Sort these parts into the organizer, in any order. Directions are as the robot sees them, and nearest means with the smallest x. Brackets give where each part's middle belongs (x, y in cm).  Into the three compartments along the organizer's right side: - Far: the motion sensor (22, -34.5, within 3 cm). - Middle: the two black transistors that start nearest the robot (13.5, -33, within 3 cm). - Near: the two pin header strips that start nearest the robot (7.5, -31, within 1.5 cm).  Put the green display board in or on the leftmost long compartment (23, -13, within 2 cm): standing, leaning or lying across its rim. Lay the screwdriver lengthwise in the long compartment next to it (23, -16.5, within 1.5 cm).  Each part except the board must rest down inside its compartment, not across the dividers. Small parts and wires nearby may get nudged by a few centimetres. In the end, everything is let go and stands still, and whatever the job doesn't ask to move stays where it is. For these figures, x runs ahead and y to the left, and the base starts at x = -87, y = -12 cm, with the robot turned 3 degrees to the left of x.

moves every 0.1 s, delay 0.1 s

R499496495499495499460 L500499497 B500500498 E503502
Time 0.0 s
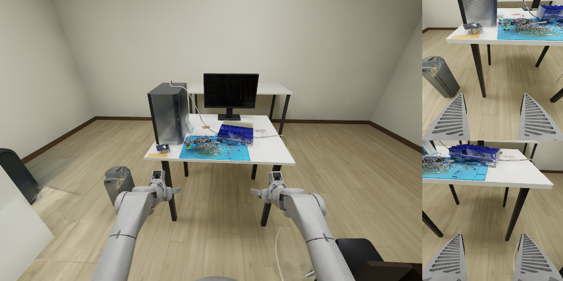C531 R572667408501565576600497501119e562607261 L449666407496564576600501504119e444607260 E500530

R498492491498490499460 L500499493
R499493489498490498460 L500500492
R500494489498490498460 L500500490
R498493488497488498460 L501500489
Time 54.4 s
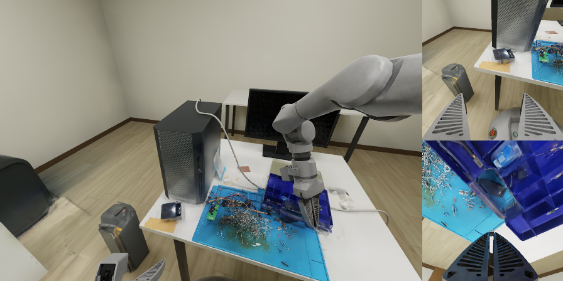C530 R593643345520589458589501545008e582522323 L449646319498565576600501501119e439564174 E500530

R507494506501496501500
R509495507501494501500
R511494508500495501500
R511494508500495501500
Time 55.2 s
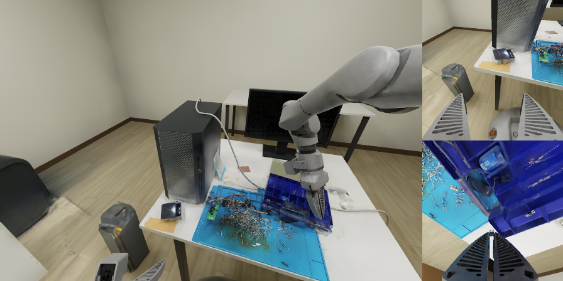C530 R601639352524589462582502558008e583518323 L449646319498564576600501501119e439564174 E500530

R511500504
R509501505500498501500
R511501507500496500500
R509501506500497500500
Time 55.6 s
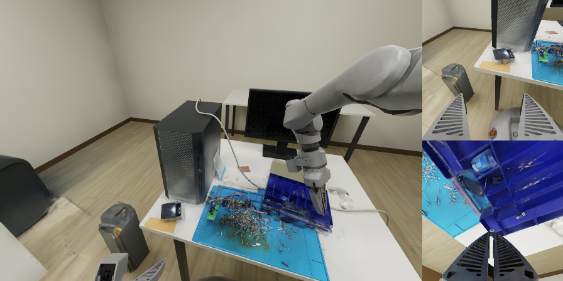C530 R606638355526590464578502562008e587520322 L449646319498565576600501501119e439564174 E500530

R509501506500497500500e506508498
R510501507500496501500e508509498
R510502503499498501500
R508502504500498501500
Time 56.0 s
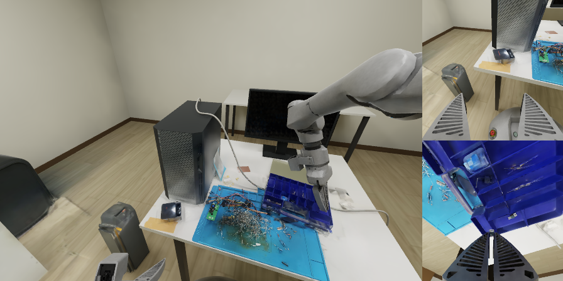C530 R609638358527590465575503566008e588521321 L449646319498565576600501501119e439564174 E500530

R508502505500497500500
R508502505
R506502504500498500500
R505501503e506505498
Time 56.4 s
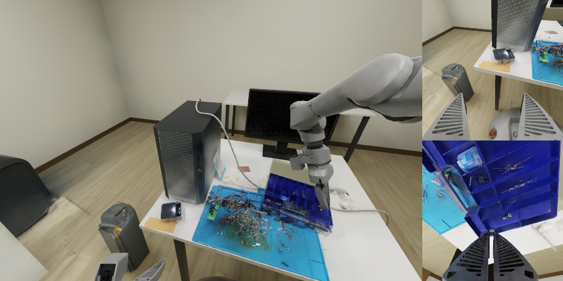C530 R612639360528590466573503568008e589523321 L449646319498565576600501501119e439564174 E500530

R506506502500498500500e506511498
R506513500
R505513500499500500500
R501514500
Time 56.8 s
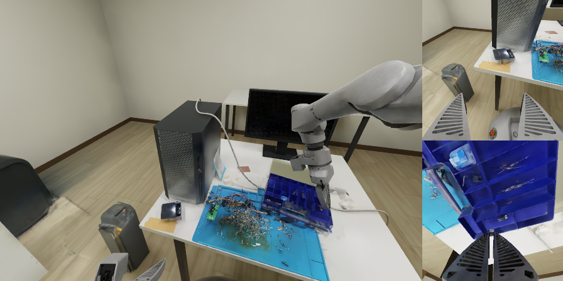C530 R614641362529590467572503570008e590527321 L449646319498565576600501501119e439564174 E500530

R500515499
R499516498
R498510499
R499509500
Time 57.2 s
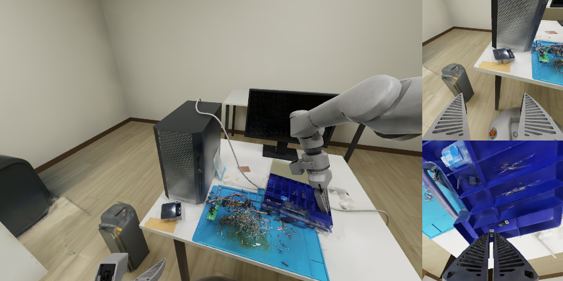C530 R614646361529590466571503570008e589532321 L449646319498564576600501501119e439564174 E500530

R499510501
R499507500501499501514
R499503500501499501507
Re502503499
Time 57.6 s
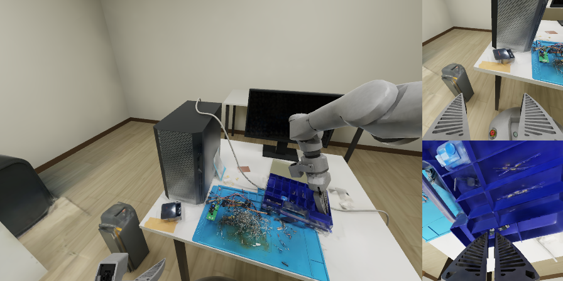C530 R615649362529590467571503571017e589534321 L449646319498565576600501501119e439564174 E500530

R498500501e500505499
R501501497
hold
hold
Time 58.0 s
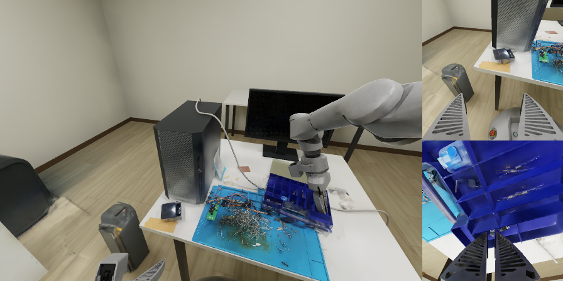C530 R614649362528590468571503571015e590533320 L449646319498565576600501501119e439564174 E500530

R500496499
R500492500
R501486502
R502484502
R502484502
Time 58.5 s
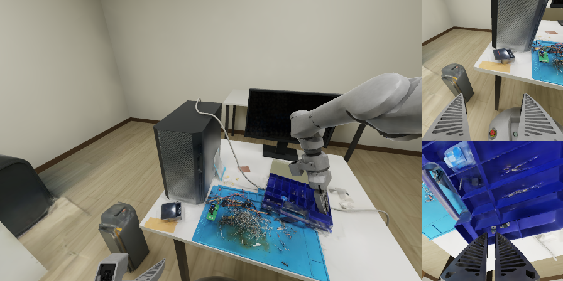C530 R614645361528590467571504571015e590530320 L449646319498564576600501501119e439564174 E500530

R502484501
R502484501
R502485501
R502491502
